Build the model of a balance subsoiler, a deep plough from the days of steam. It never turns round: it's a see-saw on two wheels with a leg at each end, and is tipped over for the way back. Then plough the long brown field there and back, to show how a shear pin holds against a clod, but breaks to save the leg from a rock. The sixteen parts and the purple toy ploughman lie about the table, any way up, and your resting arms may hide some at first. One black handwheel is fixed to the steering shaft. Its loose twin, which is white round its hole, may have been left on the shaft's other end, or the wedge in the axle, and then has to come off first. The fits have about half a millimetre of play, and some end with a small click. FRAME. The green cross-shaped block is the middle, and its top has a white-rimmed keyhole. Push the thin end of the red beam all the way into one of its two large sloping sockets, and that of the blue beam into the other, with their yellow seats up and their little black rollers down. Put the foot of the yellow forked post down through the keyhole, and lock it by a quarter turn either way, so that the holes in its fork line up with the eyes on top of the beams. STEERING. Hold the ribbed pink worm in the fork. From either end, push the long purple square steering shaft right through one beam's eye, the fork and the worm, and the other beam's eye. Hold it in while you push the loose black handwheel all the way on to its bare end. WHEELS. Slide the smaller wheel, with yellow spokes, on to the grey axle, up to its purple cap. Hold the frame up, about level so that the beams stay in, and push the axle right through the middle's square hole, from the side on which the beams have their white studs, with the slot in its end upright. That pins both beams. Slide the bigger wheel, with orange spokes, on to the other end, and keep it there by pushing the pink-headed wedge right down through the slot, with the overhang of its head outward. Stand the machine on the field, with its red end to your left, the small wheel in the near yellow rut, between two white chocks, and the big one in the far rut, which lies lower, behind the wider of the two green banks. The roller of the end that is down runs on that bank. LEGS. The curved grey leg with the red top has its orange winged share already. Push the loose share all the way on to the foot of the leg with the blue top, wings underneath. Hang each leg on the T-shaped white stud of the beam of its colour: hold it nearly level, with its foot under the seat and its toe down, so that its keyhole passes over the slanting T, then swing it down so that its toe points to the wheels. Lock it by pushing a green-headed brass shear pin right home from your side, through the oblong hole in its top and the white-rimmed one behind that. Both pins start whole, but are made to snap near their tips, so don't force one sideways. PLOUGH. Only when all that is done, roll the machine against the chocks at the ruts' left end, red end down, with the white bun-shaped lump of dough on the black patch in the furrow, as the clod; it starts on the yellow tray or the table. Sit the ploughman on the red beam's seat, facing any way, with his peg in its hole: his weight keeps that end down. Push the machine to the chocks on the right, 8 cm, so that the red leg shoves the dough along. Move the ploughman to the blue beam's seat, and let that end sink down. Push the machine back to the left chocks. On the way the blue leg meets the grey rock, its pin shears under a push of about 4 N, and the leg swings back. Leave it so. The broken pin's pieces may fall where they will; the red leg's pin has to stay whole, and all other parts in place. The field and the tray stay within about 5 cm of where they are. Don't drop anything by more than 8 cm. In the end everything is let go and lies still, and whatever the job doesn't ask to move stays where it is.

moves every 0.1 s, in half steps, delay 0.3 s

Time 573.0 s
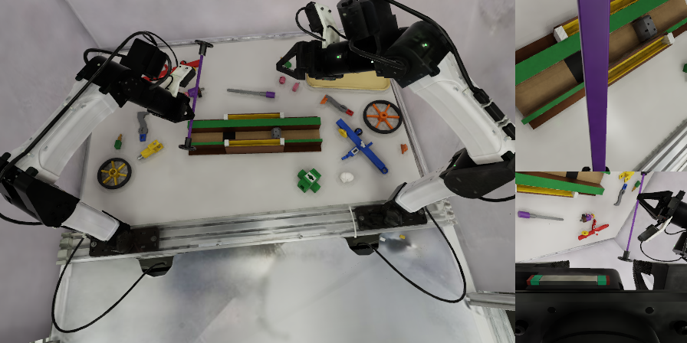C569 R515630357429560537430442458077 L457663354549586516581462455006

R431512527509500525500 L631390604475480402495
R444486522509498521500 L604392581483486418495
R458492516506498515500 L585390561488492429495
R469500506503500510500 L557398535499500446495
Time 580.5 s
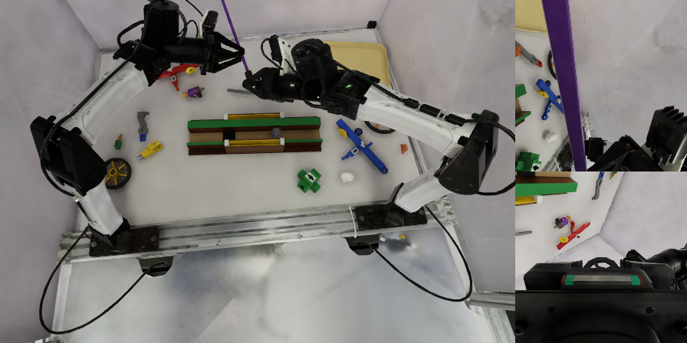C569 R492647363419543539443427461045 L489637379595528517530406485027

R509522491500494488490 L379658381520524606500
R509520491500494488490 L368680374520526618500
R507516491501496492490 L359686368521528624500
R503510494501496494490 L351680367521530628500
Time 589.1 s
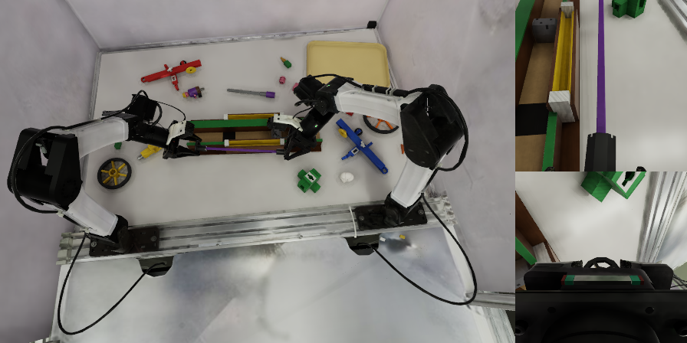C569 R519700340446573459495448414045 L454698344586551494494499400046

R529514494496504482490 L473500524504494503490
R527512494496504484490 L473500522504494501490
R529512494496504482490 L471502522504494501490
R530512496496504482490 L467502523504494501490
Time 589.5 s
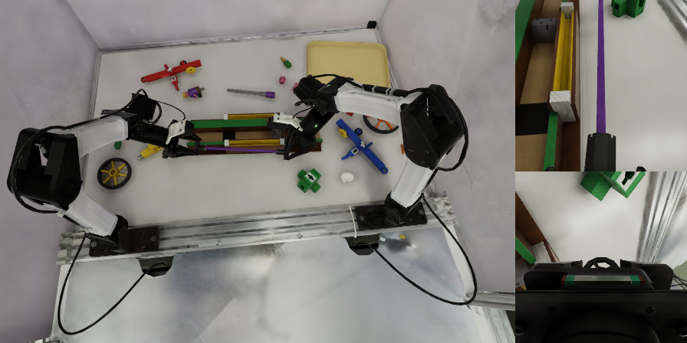C569 R519700340445573459495449414045 L454697345586551494494499400046

R532512496496504482490 L463502523504494501490
R534512495496504482490 L461502523504494501490
R533514494496502482490 L457504524504494503490
R537514493496502482490 L455506524504494503490
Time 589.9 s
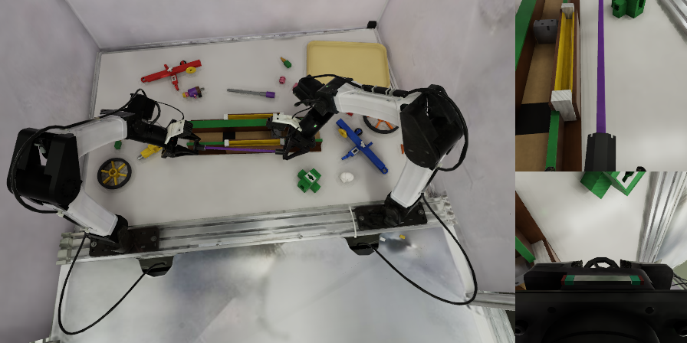C569 R518700340445573459495449414045 L453697345586551494493500400046

R539514493495502480490 L451506525504494503490
R543516490493502479490 L447510523504494503490
R541512488493502481490 L454512520503494504490
R539510489494502483490 L462514517503494504490
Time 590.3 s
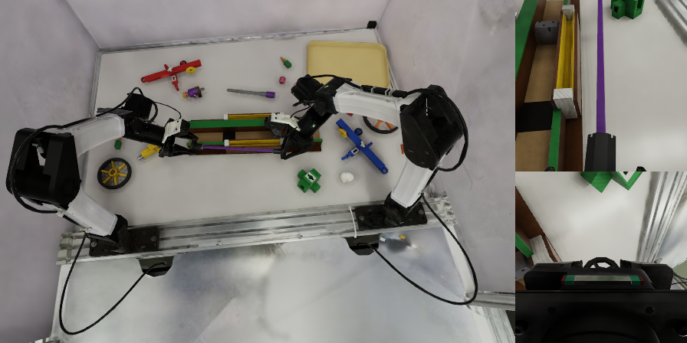C569 R516699340444573460497450413045 L451695345586550494493501400046

R537510489494502485490 L470516516503496504490
R533504490496500486490 L474516518
R527500492496500488490 L476516515
R523496493497500492490 L478516515504498501490
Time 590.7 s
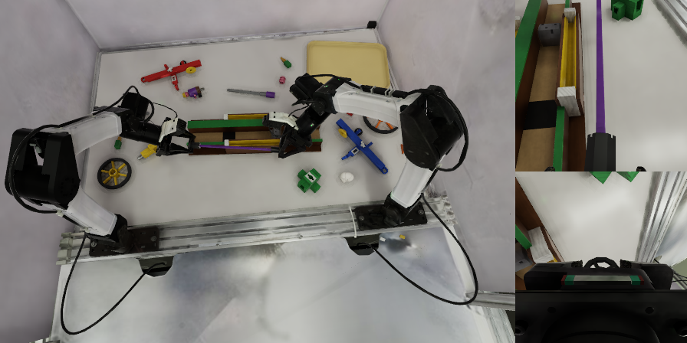C569 R515698341443572461498451413045 L450695345587549494492502400046

R521494493499500492490 L480516515
R526502495497500492490 L481516511500498502490
R528506496497502490490 L482518504
R530512500496502488490 L484520500496496503490
R530512496496502488490 L484520500
R528510496497500490490 L484520500
R528510496497500490490 L484520500494496503490
R528510496497500490490 L484518500496496503490
R528510496497500490490 L484518500496496503490
R528510496497500490490 L484518500496496503490
R528510496497500490490 L484518500
R528510496497500490490 L484518500
R528510496497500490490 L492524497494498501490
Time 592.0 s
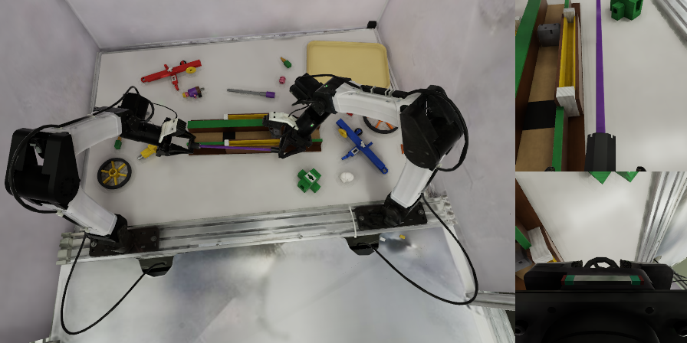C569 R515698340443572461498451413045 L450695345587549494492502400046

R528510496497500490490 L497530492492498499490
R528510496497502490490 L501534492492498499490
R526510497497502490490 L503534492490498499490
R524510499497502490490 L505530495494498499490
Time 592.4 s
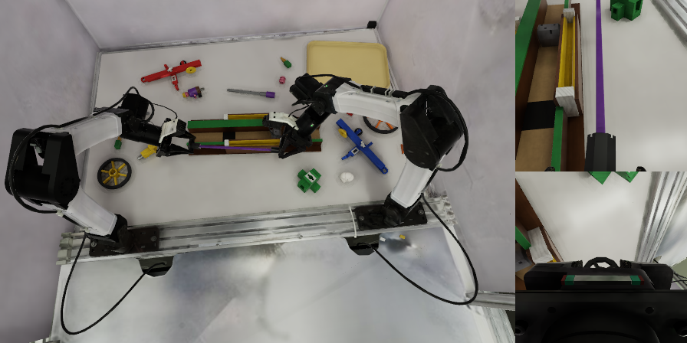C569 R515698340443572461498451413045 L450695345587549494492502400046

R522510501499502492490 L508526501
R521508503499502494490 L511522505498498498490
R519508504 L513516508499500496490
R515508504 L511514509
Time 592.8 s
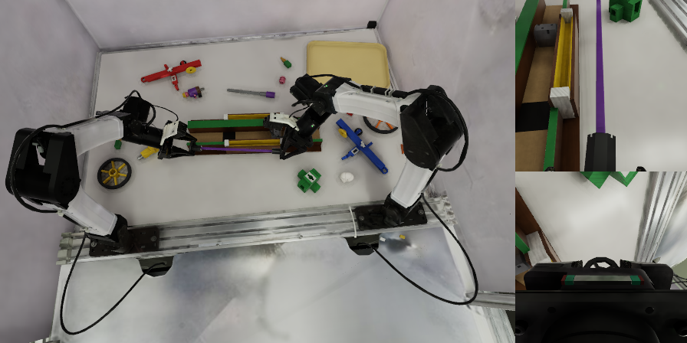C569 R516698339444572459497449414045 L451697344588547494493500400046

R510506503 L507514507
R506504501 L505512505
R506502499 L503510506
R504502499 L503510504
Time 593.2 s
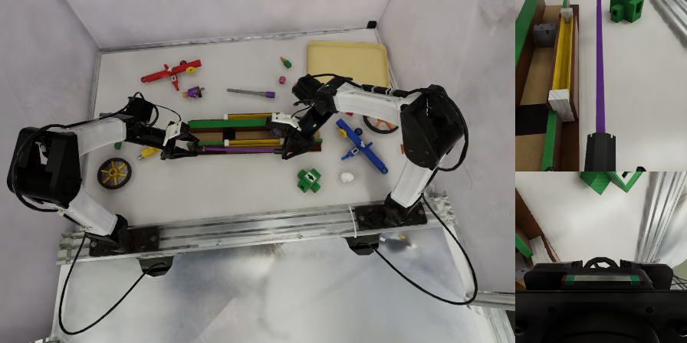C569 R517699340445573459497449414045 L452698344588547494493500400046

R504502499 L501510504
L501508504
L498506502
hold
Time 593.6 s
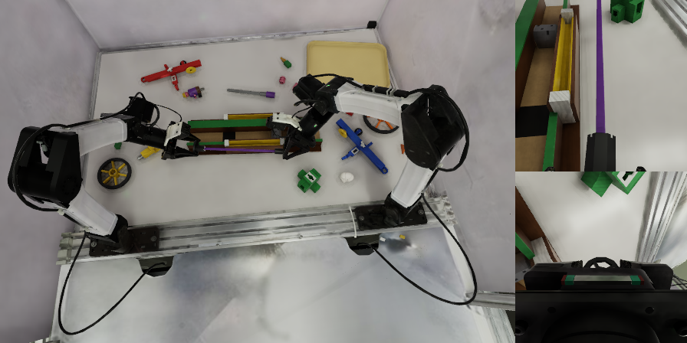C569 R518699340445573460497450414045 L453698344588547494493501400046

hold
hold
hold
R514504496497502492490 L490504501498496502490
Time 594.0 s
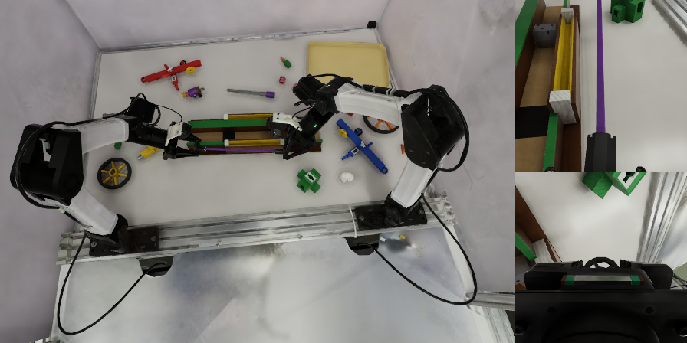C569 R518699340445574460496450414045 L453699345589546494493501400046

R525508493494504487490 L482508504499494506490
R535512491492504483490 L477512507499492508490
R539514487489504479490 L475514509499492510490
R544516484489504477490 L471516510497490510490
R545516486489504477490 L471516510497490510490
R550518483487506476490 L469518512500490512490
R554522481486506472490 L465518513500488512490
R556522480486506472490 L466520515500488514490
R560524478484506470490 L464522515498488514490
R565526475483506466490 L460524515498486516490
R567526475483506466490 L460524517498486516490
R567526475483506466490 L460524517498486516490
R567526475483506466490 L460524517498486516490
R565526475483506466490 L460524517498486516490
R565526475483506466490 L460524517498486516490
R565526475483506466490 L460524517498486516490
R565528475483506466490 L460524517498486516490
R565528475483506466490 L460524517498486516490
R566528477483506466490 L460524517498486516490
R571530474481506462490 L456526518498486518490
R577532472481506460490 L454528518498484518490
R579532471481506460490 L454528518498484518490
R583534469478506457490 L450530521499484520490
R588534466478508455490 L448532521497482523490
R590536466478508453490 L446532521497482523490
R590536466478508453490 L446532521497482523490
R590536466478508455490 L448532521497482523490
R590536466478508455490 L448532521497482523490
R588536466478506455490 L446532521497482523490
R588536466478506453490 L446532521497482523490
R588536466478508453490 L446532521497482523490
R588536466478508453490 L448532521497482523490
R588536466478508453490 L448532521497482523490
R594538463475508451490 L444534522497480523490
R600538462475508449490 L441536524497480525490
R602540460475508447490 L441536524497480525490
R605540458472508445490 L439538524497478525490
R611542457472508441490 L435538525496478527490
R613542455472508441490 L435540525496478527490
R613542455472508441490 L435540525496478527490
R613542455472508441490 L435538525496478527490
R613542455472508441490 L435540525496478527490
R613542455472508441490 L435538525496478527490
R613542455472508441490 L435538525496478527490
R613542455472508441490 L435540525496478527490
R613542455472508441490 L435540525496478527490
R613542455472508441490 L435538525496478527490
R605540458472508445490 L437538525496478527490
R599538458475506449490 L439538524495478525490
R594536461475506451490 L441536524495478525490
R586534464476506455490 L443536524495478525490
R580532465478506459490 L445536524495480525490
R574528468479504460490 L447534523495480523490
R568526469481504464490 L449534523493480523490
R563524471481504466490 L449532523493480523490
R563524471481504466490 L451532523493480523490
R557522472482504470490 L453532522493480523490
R551518473484504472490 L452532521493480521490
R549518473484502474490 L452532521493480521490
R551518475484502474490 L452532521493480521490
R551518475484502474490 L452532521493480523490
R551518475484504474490 L453532522493480523490
R549518475484504474490 L453532522493480523490
R551518475484504474490 L453532522493480523490
R551518475484502474490 L453532522493480523490
R551518475484502474490 L452532521493482523490
R551518475484502474490 L452530521493482521490
R551518475484504474490 L453532522493476523490
R551518475484504474490 L453532522495472523490
R551518475484502474490 L453530522494468527490
R549518475484502474490 L451528523494468533490
R549518475484502474490 L451524525495474535490
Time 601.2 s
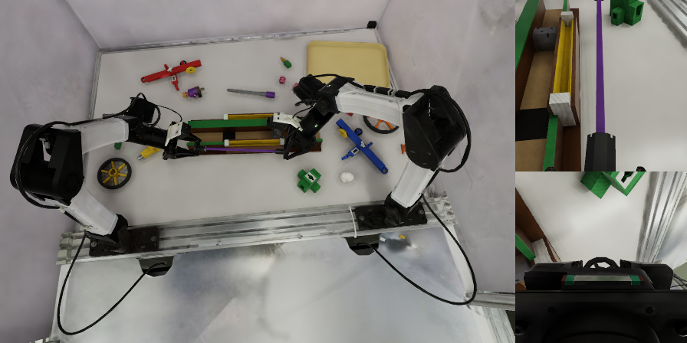C569 R519699340445573460495450414045 L453699345589544494493501400045

R536514481489502481490 L463512523498484529490
R497500492 L482500515498496516490
R476492501503496510490 L488492518501502510490
R471492506504496514490 L492490519503504504490
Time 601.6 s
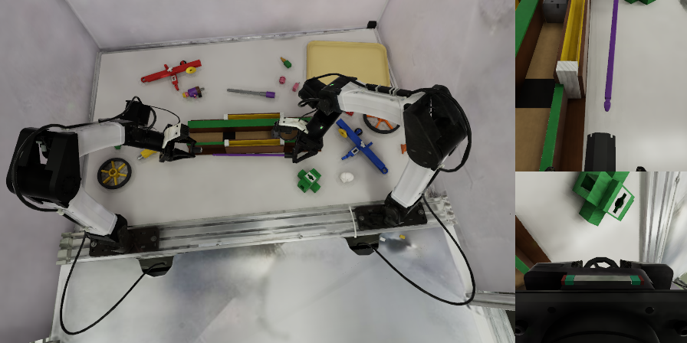C569 R527702337455578456485445418045 L449703345585553500501497400045

R471492506504496514490 L492496517502504500490
R473492508504498514490 L494500513499498496490
R477492507504498512490 L496496513499496492490
R483492506501500510490 L500490516501490490490
